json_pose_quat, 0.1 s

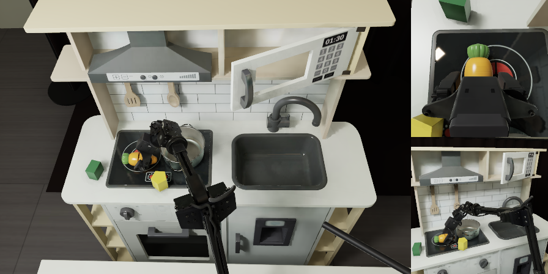R 363 216 24, 4 58 -82, 100 -7 0, 51. Camera -200 12 830, 61 3 -79, -2 -100 -5
{"arm": {"position": [0.363, 0.216, 0.024], "rotation": [0.208, -0.697, -0.650, -0.221], "gripper": 0.051}}

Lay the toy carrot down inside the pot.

{"arm": {"position": [0.363, 0.219, 0.027], "rotation": [0.209, -0.692, -0.653, -0.225]}}
